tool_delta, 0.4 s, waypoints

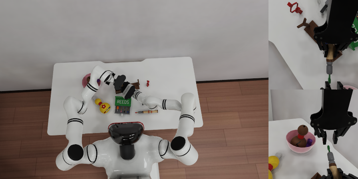R -96 1135 390, -60 56 57, 52 -26 81, 16. L -160 1091 417, 1 95 30, -53 26 -81, 20. Camera 1300, 0 95 30, 100 0 0

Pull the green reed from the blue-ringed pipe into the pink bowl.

R500499500500500500484 L500499536500501500499
